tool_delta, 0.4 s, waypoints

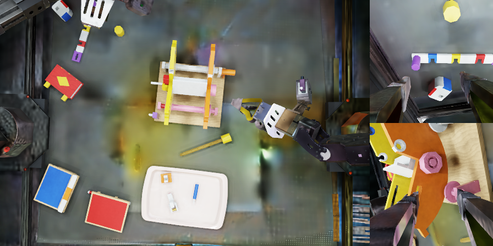R 123 733 74, -70 53 47, 48 84 -24, 36. L -202 716 318, -15 98 11, -26 7 -96, 47. Camera 846, -1 100 4, 100 1 0

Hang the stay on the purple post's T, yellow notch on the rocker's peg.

R500500500500500500501 L462469567492491502501
